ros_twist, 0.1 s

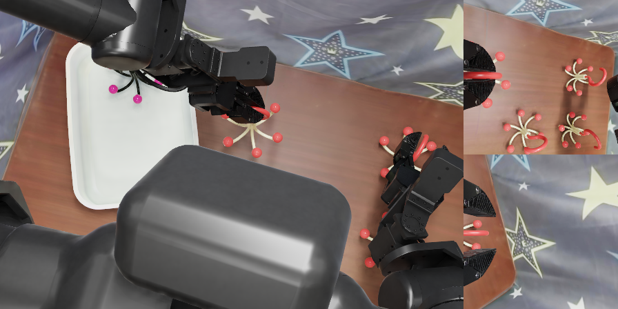R 348 -288 191, 79 -25 -56, -31 -95 0, 41. L 335 22 218, 5 -52 -85, -100 -9 0, 8. Camera 38 -6 1179, 21 5 -98, 23 -97 0

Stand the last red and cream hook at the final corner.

right_twist: {linear: {x: 0.000, y: 0.000, z: 0.000}, angular: {x: 0.00, y: 0.00, z: 0.00}}
right_gripper: {position: 0.042}
left_twist: {linear: {x: 0.057, y: -0.242, z: -0.010}, angular: {x: 0.02, y: 0.01, z: -0.01}}
left_gripper: {position: 0.000}
